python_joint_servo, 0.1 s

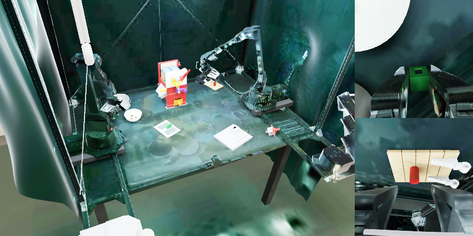R joints -48 16 25 -28 66 -49, 300 -320 59, 14 -48 -87, 96 30 -1, 44. L joints 65 -3 56 1 37 111, 208 377 14, 0 1 -100, -68 74 0, 22. Camera -1021 484 936, 73 -30 -62, -38 -93 0
right.servo_j([-0.831, 0.280, 0.431, -0.494, 1.143, -0.847])
right.gripper.move(0.044)
left.servo_j([1.143, -0.051, 0.976, 0.026, 0.637, 1.929])
left.gripper.move(0.022)

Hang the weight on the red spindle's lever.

right.gripper.move(0.045)
left.servo_j([1.142, -0.051, 0.976, 0.025, 0.637, 1.932])
left.gripper.move(0.000)
